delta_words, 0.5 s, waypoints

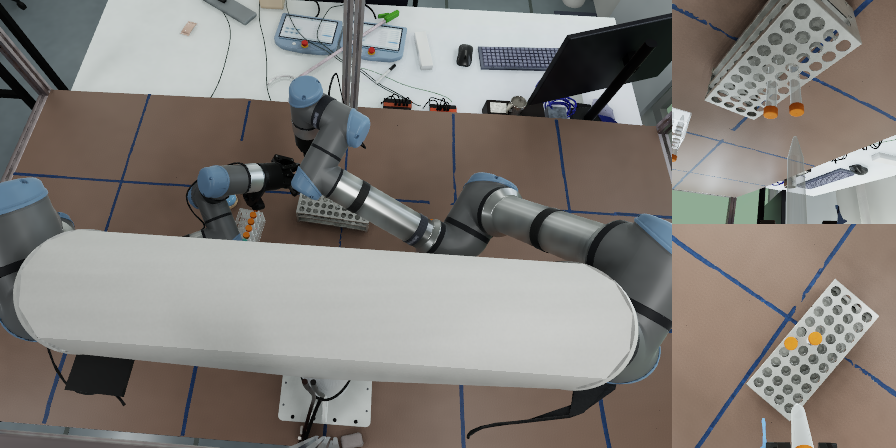R -66 1074 677, 0 100 0, 51 0 -86, 21. L -79 1108 670, 72 55 42, -51 0 86, 36. Camera 1394, 0 91 42, 100 0 0

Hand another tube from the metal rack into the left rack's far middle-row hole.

R right 0 tipaway 0 close 21 L right 3 up 6 away 2 tipaway 0 open 1
